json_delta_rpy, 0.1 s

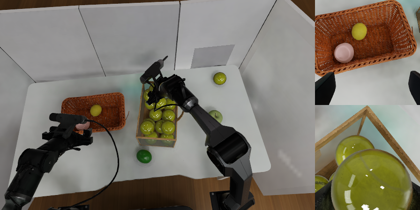R 461 -62 189, 40 20 -90, 66 -74 12, 62. L 287 246 254, 60 -11 -79, -19 -98 -1, 87. Camera 28 -35 956, 43 -2 -90, -8 -100 -1

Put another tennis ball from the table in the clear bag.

{"right": {"grip": 0.50}, "left": {"position": {"x": -0.3, "y": 0.4, "z": -0.3}, "grip": 0.89}}
